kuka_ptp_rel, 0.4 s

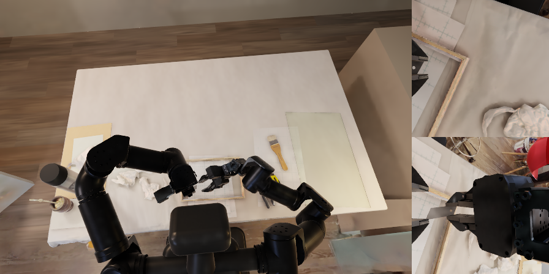R joints -22 -46 43 -130 -12 38 64, 288 -21 109, -21 73 -65, 96 28 0, 34. L joints 70 161 56 -117 -45 -50 -34, 275 54 89, 0 0 -100, 92 38 0, 16. Camera 63 -27 1184, 40 -2 -92, -8 -100 -1

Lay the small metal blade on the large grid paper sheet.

R: GRIP(34.1)
L: PTP_REL {A1 2.02, A2 1.34, A3 2.68, A4 0.93, A5 -2.86, A6 -3.33, A7 0.60}
L: GRIP(0.0)
